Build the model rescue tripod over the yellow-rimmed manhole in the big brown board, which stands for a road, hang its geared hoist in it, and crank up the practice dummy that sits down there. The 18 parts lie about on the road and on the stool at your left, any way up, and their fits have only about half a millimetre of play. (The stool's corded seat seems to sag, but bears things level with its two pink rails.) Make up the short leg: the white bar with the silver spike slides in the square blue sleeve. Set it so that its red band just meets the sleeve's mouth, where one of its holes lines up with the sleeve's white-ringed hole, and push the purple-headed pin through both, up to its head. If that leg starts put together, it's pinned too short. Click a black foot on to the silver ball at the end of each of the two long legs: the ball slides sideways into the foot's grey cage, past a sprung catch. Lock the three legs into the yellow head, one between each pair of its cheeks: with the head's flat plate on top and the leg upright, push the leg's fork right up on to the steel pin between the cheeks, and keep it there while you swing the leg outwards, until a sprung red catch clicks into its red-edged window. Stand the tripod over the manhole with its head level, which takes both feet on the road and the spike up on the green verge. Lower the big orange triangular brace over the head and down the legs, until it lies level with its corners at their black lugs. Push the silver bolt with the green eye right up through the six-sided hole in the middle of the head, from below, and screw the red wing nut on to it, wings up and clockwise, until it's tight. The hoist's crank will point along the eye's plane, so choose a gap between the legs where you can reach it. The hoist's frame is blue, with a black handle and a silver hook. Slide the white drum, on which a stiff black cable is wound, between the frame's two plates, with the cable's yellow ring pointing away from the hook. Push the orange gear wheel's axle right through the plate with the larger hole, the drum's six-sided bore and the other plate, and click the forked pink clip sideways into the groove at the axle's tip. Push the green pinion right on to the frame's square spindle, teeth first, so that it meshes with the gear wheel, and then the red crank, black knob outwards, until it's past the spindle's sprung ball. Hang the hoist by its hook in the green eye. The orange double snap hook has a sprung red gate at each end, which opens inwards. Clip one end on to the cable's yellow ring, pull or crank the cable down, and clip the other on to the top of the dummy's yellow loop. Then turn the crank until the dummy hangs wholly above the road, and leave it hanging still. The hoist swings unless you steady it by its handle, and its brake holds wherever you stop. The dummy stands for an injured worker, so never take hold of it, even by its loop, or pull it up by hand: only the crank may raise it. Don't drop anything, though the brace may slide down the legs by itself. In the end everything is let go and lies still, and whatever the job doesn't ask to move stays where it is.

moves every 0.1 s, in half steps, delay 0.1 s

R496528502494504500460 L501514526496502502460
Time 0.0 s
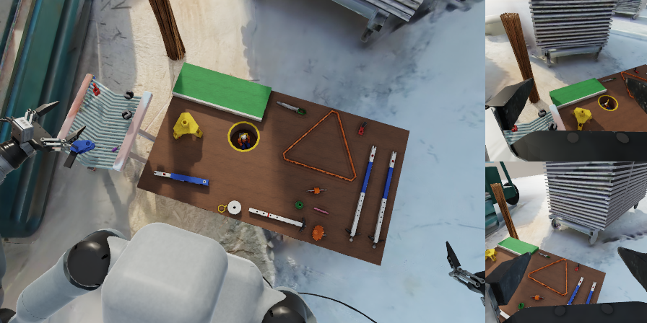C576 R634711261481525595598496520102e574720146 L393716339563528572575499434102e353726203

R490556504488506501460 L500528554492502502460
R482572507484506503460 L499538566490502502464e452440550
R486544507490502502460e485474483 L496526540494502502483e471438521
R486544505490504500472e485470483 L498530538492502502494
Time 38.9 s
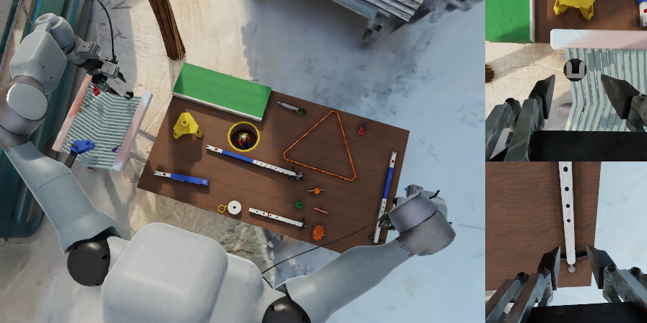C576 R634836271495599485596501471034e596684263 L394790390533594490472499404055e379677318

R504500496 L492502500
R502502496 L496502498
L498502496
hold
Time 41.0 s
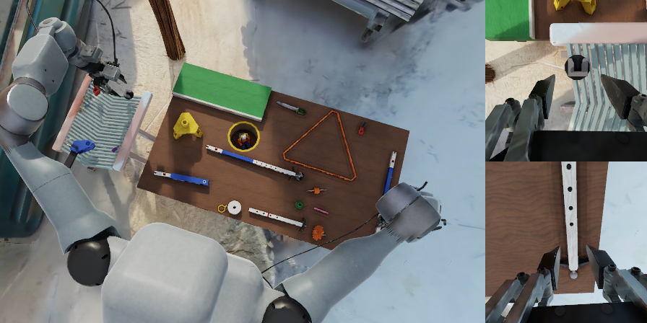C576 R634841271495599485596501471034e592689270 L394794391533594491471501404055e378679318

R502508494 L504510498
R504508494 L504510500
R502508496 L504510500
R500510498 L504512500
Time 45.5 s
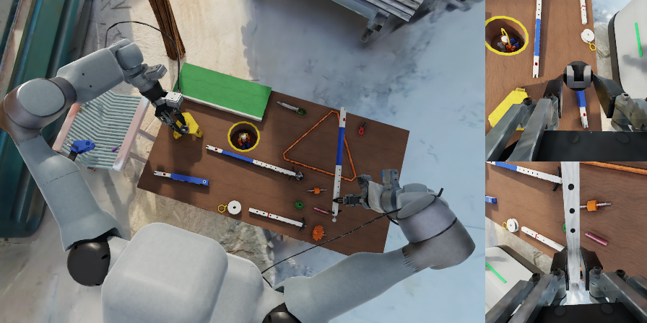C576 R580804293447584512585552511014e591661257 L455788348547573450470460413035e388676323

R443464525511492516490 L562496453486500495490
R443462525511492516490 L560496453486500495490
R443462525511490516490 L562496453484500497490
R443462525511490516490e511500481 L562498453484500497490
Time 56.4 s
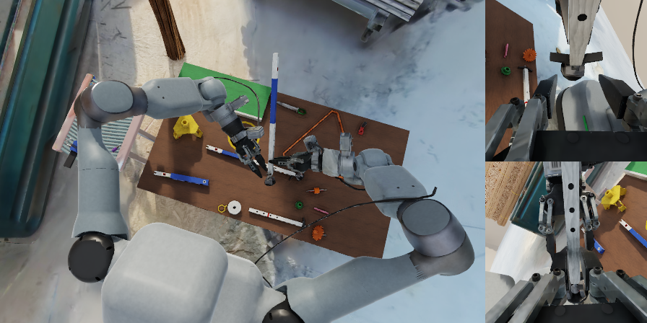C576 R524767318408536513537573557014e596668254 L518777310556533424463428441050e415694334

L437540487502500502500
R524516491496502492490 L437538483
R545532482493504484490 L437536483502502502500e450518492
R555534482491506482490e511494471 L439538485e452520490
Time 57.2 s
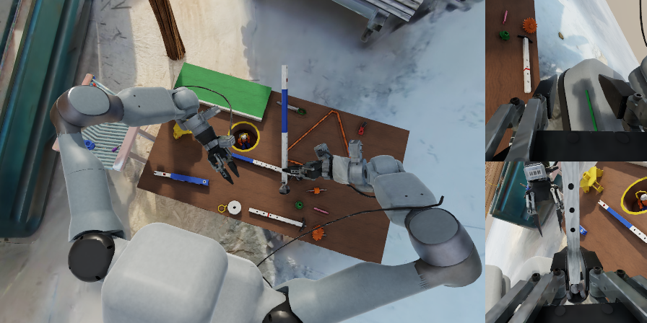C576 R538778312416552514552571548014e597666249 L494792306555537425464429439050e400699331

R557536479489506482490 L437540483
R555534482489506484490 L439538483500500502500
R557534483491506482490e505498484 L439538483500500502500
R561538483491506480490e507500484 L437538483502500502500
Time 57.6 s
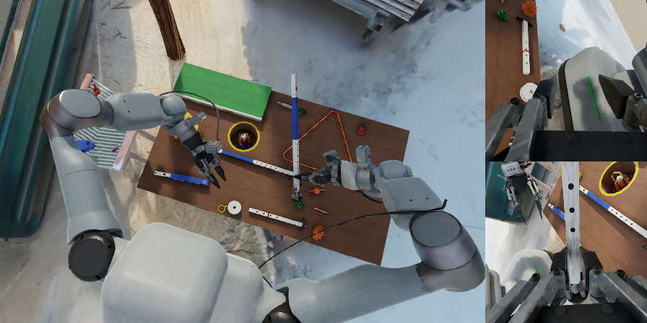C576 R548785308423563512561567541014e598664247 L483799304555538426465430438050e394700329

R557534485491508484490 L439536483
R559534483491508484490 L465520488
R563538481491508480490 L486508493
R559534483491506482490 L496502496
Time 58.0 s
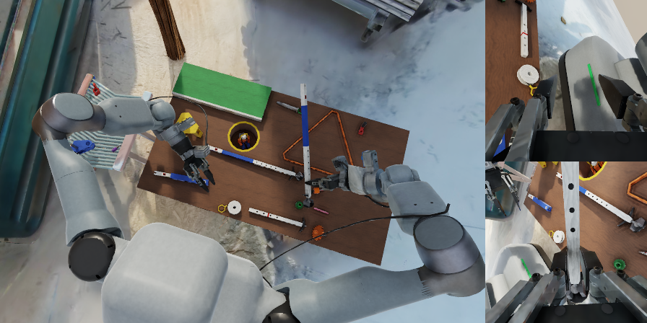C576 R559792304432572511571562534014e598664246 L476804302555539426466430437050e390701327

R557532481491506484490 L496502496
R563538481491506480490 Le508490504
R559536479491506482490 Le510488504
R557534481491506482490e506506496
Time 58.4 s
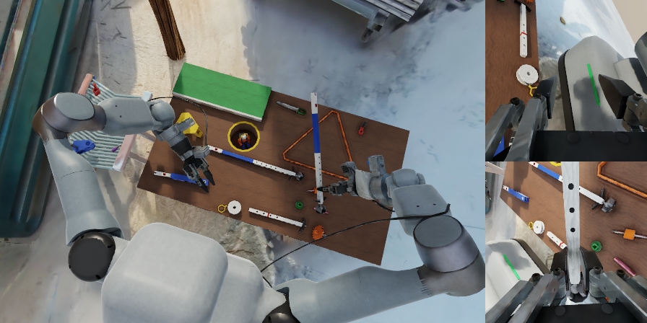C576 R570799300440580509578555528014e598664246 L475804301555539426465430438050e391701328

R563538479489508480490e506510498
R555534484491508484490
R555534484491506484490
R561538479489506482490
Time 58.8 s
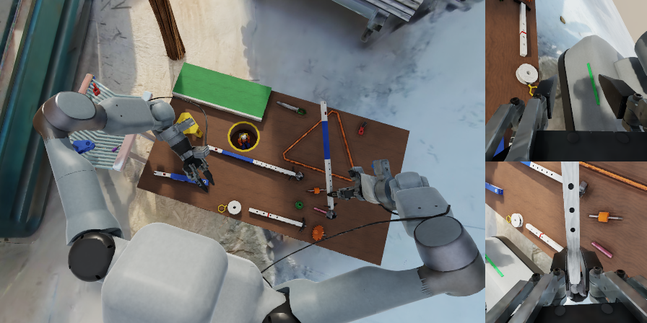C576 R580806296450587506585548521014e598665247 L475804302555539426465430438050e391700328

R557534481489506482490
R559534479491506482490
R563538479491506482490 Le508490504
R559536479489508482490 Le510490504
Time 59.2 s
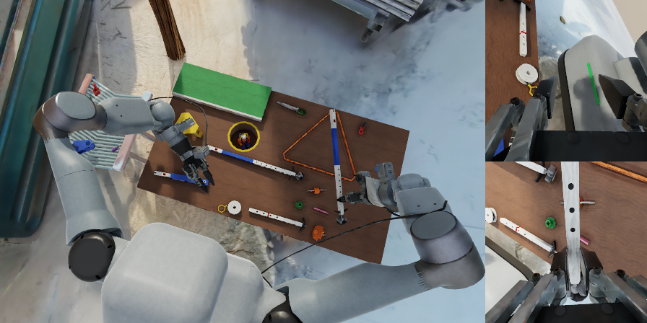C576 R592813291461592502591538514014e598667249 L475804301555539426465430438050e392700328

R557534481489508482490
R561534481491506482490
R559534479491506482490
R559534479489506482490e489516533
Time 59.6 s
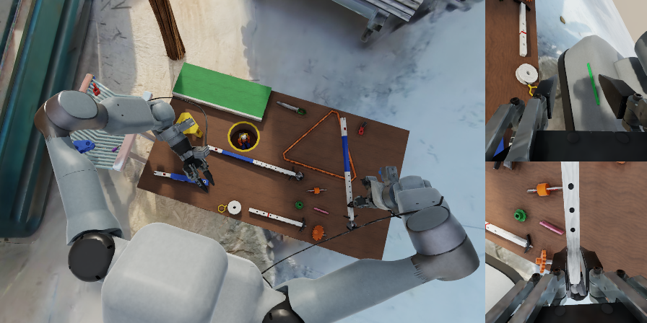C576 R603821287473596496596527507014e597670254 L475804301555539426465430438050e393699329

R561536479489506482490e488520539
R561534479491504482490
R561534477491506482490
R559534479489506482490
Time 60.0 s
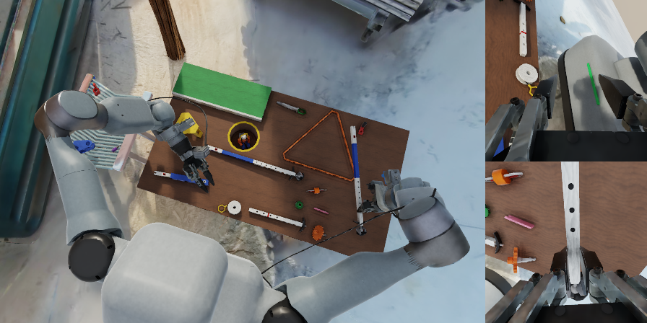C576 R613827283483598491598518502014e596674259 L475804301555539426465430438050e393699329

R555532482491506482490
R536518492496504490490e485516529
R528514495496502492490e483514531
R534514492496502490490 Le508492504
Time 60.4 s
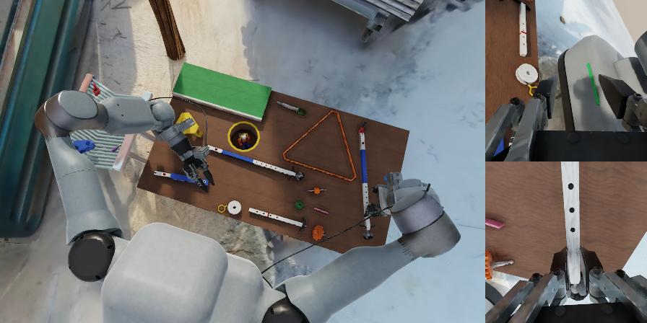C576 R620832280491599487600509499014e595679263 L475804301555539426465430438050e393699329

R534516488496502490490 Le508490504
R528512491496502492490
R524508495498502494490e487512523
R520506497498502494490e483510525
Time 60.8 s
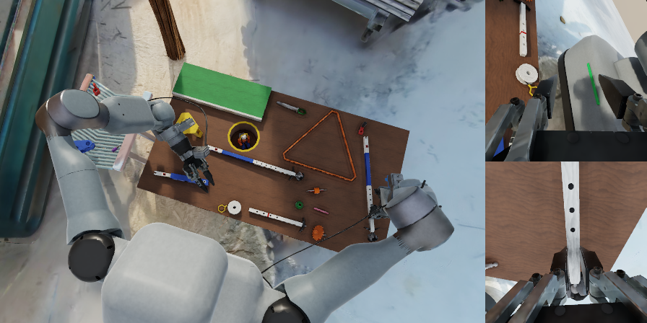C576 R624835279494599484600505497014e593681266 L475804301555539426465430438050e394698329

R518504495498500494490
R516504495
R516504497498502496490
R516506499e489510519
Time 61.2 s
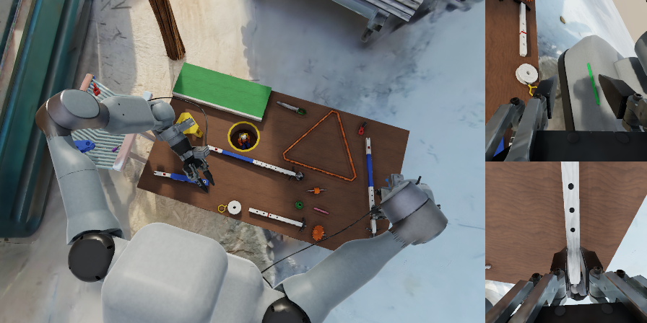C576 R626836278496599483600503496014e592682268 L475804301555539426465430438050e394698329

R516504499498500496490e487510521
R514502499
R508500500
R506498502
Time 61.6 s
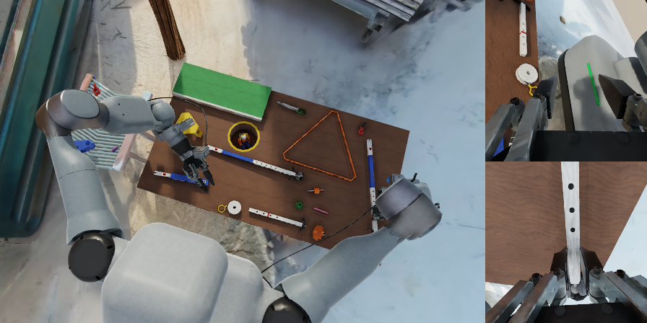C576 R627837277497598482600502496014e590684270 L475804301555539426465430438050e394698329

R506498502
R504498502
R504498504
R504498504
R504498502
R504498502
R504498502
R504498502
R504498502
R504500502
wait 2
R502504502
R502510504498502498490
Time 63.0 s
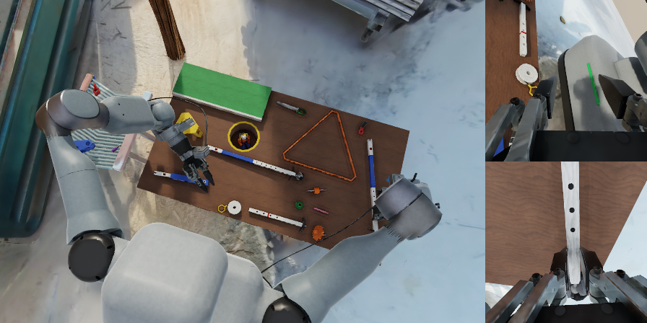C576 R628837277498598482600502496014e590684271 L475804301555539426465430438050e394698329

R500514504
R500514506
R502514504498500500490e487520521
R500514504e483522523
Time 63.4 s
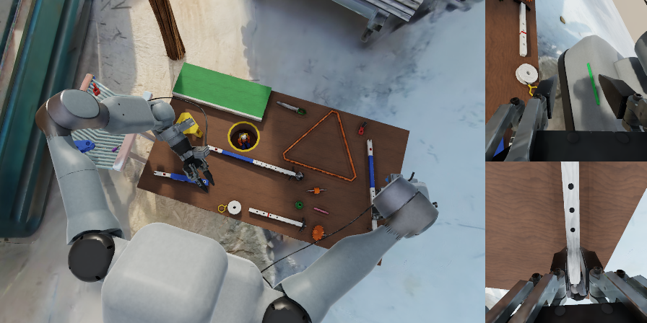C576 R628839278498598481600501495014e589687272 L475804301555539426465430438050e394698329

R504510502496498498490
R504510498
R502512502
R500514500498502500490
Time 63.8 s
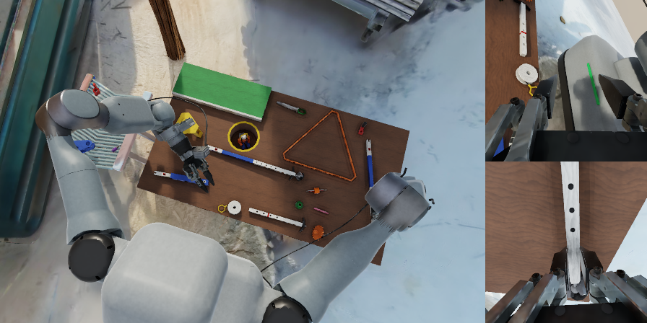C576 R628842278499598480600500496014e587690275 L475804301555539426465430438050e394698329

R500508500
R500506500e487514515
R500508500e485514517
R502510498
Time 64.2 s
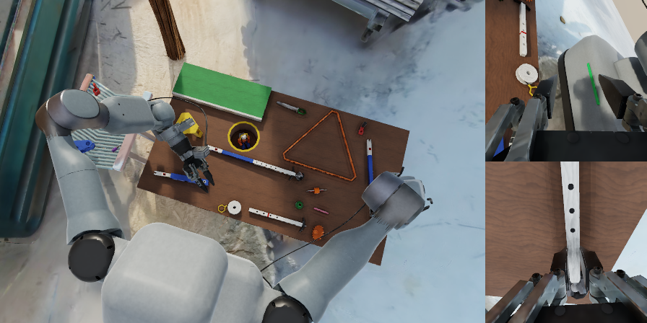C576 R628843279498598479600501495014e586692277 L475804301555539426465430438050e394698329

R502510496
R500510496
R500500500
R500500500
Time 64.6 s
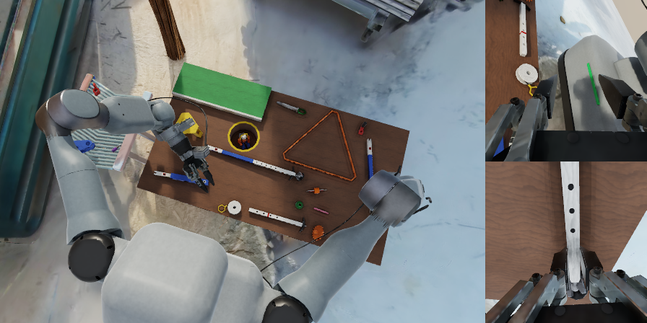C576 R629844279499598480600500495014e586693277 L475804301555539426465430438050e394698329

hold
hold
hold
R500500498500500500516
R500500498500500500516
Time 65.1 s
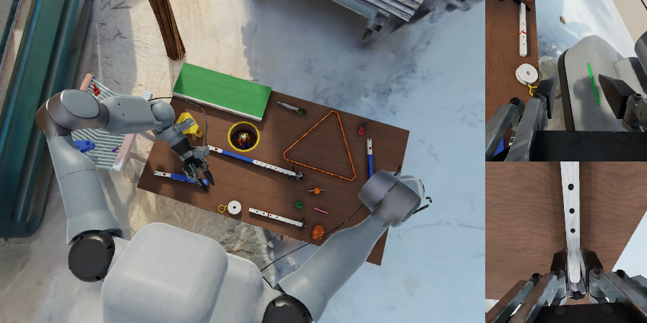C576 R629844280499598479600500495015e586694278 L475804301555539426465430438050e394698329

R500500498500500500514
R500500498500500500505
hold
hold
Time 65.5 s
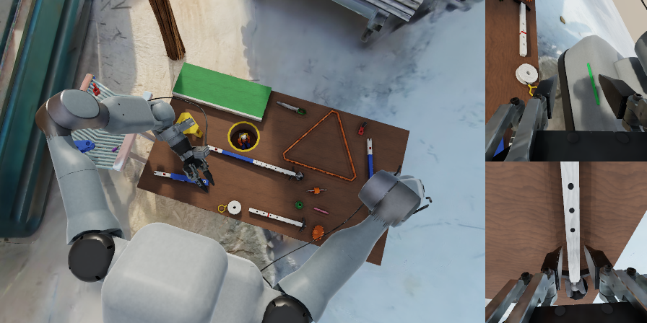C576 R629844279499598479600500495028e585691277 L475804301555539426465430438050e394698329

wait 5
R494472506502498500506
R489444513502496502506
R489436517502494502500
R460466508508484506500
R434492499512476509500
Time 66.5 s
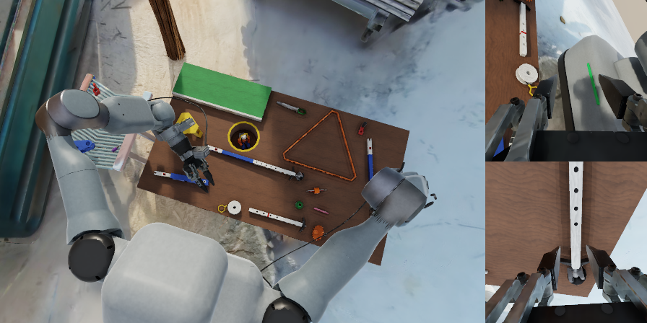C576 R626834283499599483600502502034e584684277 L475804301555539426465430438050e394698329

R443502489506484508500
R444502491506482508500 L488518509514498503491
R436502497512474509500 L475536517528496505491
R446500494508482508500e503480488 L476522511518496503493
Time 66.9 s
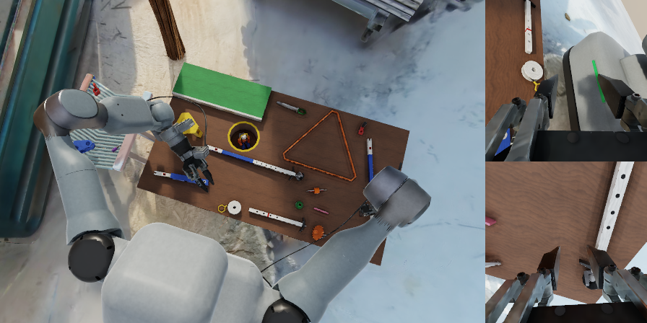C576 R614835282495599491598507519034e583678276 L473808304555548431468436430043e392696328

R446500492508482508500e507482486 L476524507518496503500
R434502499513476511500 L471538515528496505500
R444502497508482510500 L476524509518498503500
R446502494508482508500 L478522507518498503500
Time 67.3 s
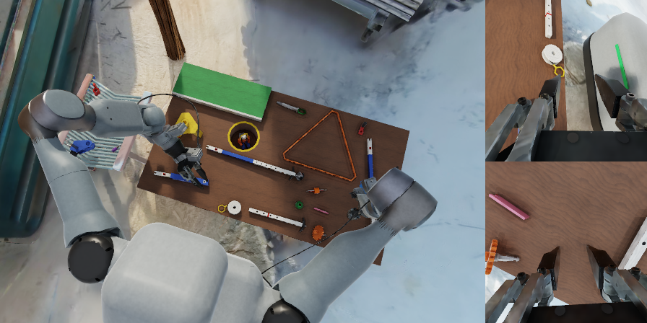C576 R603835281490599497593511534034e584674274 L468815307555560442471448420041e386692325

R436502499512476509500 L473536517528496505500
R448502492506482508500 L478522509518498503500
R448502494508482508500 L478522505516498503500
R436500501512474509500e506494492 L471536517526496505500
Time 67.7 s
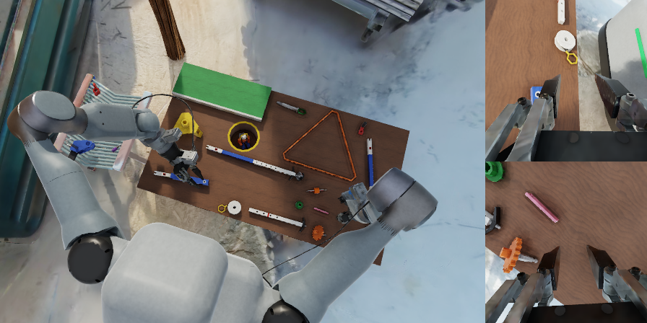C576 R594836281486599502588512547034e583673274 L464820310554569452474459412041e383690323

R448502494508482508500e508496492 L476526507518496503500
R446502496510484508500 L480524505518498503500
R436502497512476509500 L473534517528498505500
R446502492506482508500 L476524507518498503500e471502483
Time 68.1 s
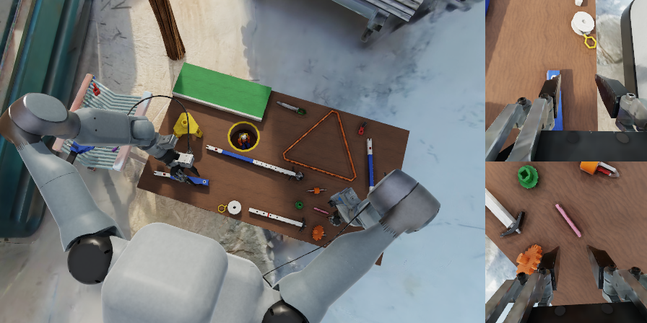C576 R582836281479597507578512562034e584673274 L459827314553578467477476406041e379689321

R448502496508482508500 L476526505518496503500e471508483
R436502499512474509500e504506500 L473536517526496505500
R448502492506482508500e504506498 L476526503516496505500
R448502494508482508500 L478528505518496505500
